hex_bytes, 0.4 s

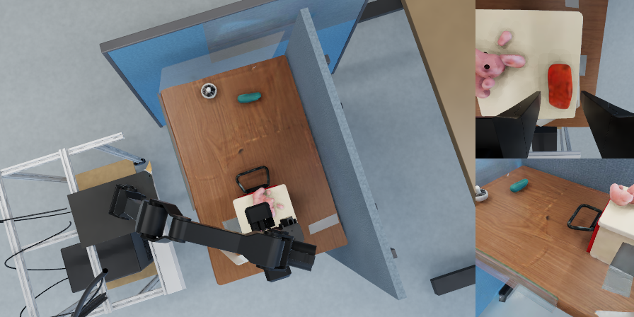R 79 1141 -111, 7 100 1, 31 -1 -95, 43. Camera 1290, 0 100 8, 100 0 0

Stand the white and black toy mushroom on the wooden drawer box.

82D7B77E17FF8417D27F0
